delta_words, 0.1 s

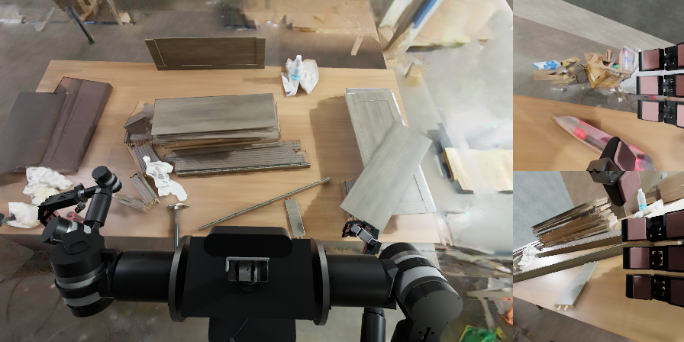R 440 1199 293, 0 -33 95, -3 95 33, 32, tips -22 93 160, -37 121 150, -38 144 129, -35 163 103. L -931 1273 353, -55 81 22, 52 12 85, 56, tips -23 -98 157, -23 -154 167, -29 -177 144, -29 -194 115. Camera 1370, 0 90 43, 100 0 0

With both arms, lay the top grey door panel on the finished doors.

R left 18 up 17 near 24 close 1t500500501i500500500m500499499r500499500 L left 3 down 28 near 3 close 1i500500500m501499500r501499500
